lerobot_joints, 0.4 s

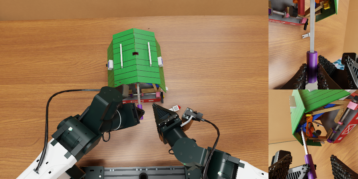R joints 66 44 21 0 35 102, 201 -40 211, 83 46 -33, -28 -18 -94, 60. L joints -39 62 46 -32 20 -56, 199 16 208, 29 -67 -69, 4 -71 70, 16. Camera 67 33 789, 35 0 -94, -2 -100 0
{"right_j1.pos": 66.4, "right_j2.pos": 43.5, "right_j3.pos": 21.3, "right_j4.pos": -0.3, "right_j5.pos": 34.6, "right_j6.pos": 102.1, "right_grip.pos": 60, "left_j1.pos": -39.0, "left_j2.pos": 61.6, "left_j3.pos": 46.4, "left_j4.pos": -32.0, "left_j5.pos": 19.8, "left_j6.pos": -56.2, "left_grip.pos": 16}

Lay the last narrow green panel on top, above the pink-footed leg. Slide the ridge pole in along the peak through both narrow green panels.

{"right_j1.pos": 66.4, "right_j2.pos": 43.5, "right_j3.pos": 21.3, "right_j4.pos": -0.3, "right_j5.pos": 34.6, "right_j6.pos": 102.1, "right_grip.pos": 60, "left_j1.pos": -36.6, "left_j2.pos": 64.0, "left_j3.pos": 47.6, "left_j4.pos": -31.6, "left_j5.pos": 21.8, "left_j6.pos": -53.8, "left_grip.pos": 0}
